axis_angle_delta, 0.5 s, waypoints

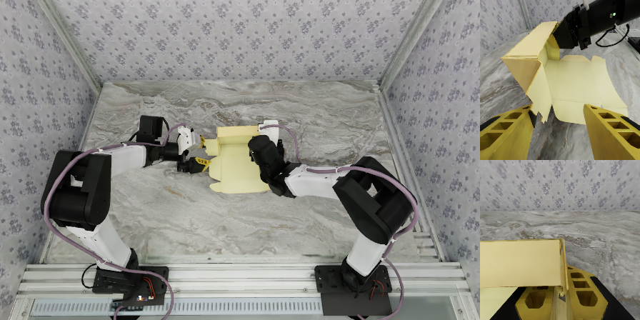R 402 -74 110, 91 3 -41, 3 -100 -1, 5. L 351 107 101, 17 -90 -39, -99 -17 -3, 58. Camera -112 -3 855, 50 1 -86, 0 -100 -1

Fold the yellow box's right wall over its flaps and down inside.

right gripper: 0.0
left position: -0.1 -0.2 0.0; rotation: -0.02 0.08 1.00 3.6; gripper: 5.2
